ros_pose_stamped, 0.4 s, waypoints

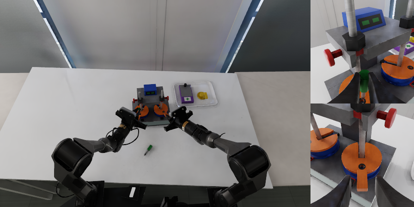R 368 -61 128, 69 52 -51, 60 -80 0, 30. L 371 105 156, 89 -39 -23, -42 -91 -9, 13. Camera -107 9 960, 55 1 -84, 4 -100 1
right_pose: {position: {x: 0.3679, y: -0.0609, z: 0.1278}, orientation: {x: -0.823, y: -0.276, z: -0.471, w: 0.159}}
right_gripper: {position: 0.0297}
left_pose: {position: {x: 0.3714, y: 0.1049, z: 0.1564}, orientation: {x: 0.759, y: -0.194, z: 0.614, w: 0.099}}
left_gripper: {position: 0.0133}

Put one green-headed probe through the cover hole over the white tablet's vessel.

right_pose: {position: {x: 0.3677, y: -0.0604, z: 0.1283}, orientation: {x: -0.818, y: -0.276, z: -0.478, w: 0.158}}
right_gripper: {position: 0.0296}
left_pose: {position: {x: 0.3756, y: 0.1063, z: 0.1536}, orientation: {x: 0.760, y: -0.189, z: 0.613, w: 0.099}}
left_gripper: {position: 0.0000}
